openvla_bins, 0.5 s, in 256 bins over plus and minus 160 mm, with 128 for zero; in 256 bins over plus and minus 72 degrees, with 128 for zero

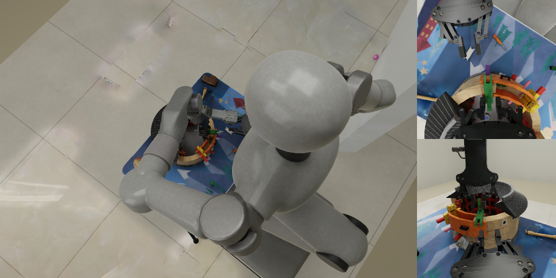R 94 -51 1374, -100 5 7, -3 -95 30, 19. L -4 -36 1350, 26 32 91, -8 95 -31, 18. Camera 1431, 0 -30 -95

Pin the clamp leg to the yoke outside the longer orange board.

144 106 126 128 128 128 69 128 140 101 128 130 125 62
